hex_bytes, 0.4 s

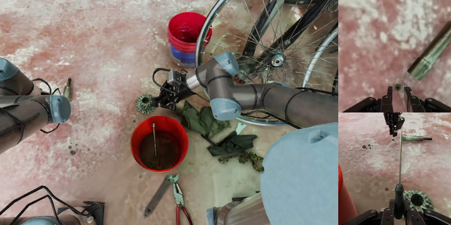R -34 655 350, -70 71 -4, -5 1 100, 18. L -448 725 315, 0 100 0, 77 0 64, 23. Camera 765, 2 91 42, 100 -2 0

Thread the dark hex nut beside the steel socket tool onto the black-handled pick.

800800800800800800FEF8088058F17EB7F17C9BC6
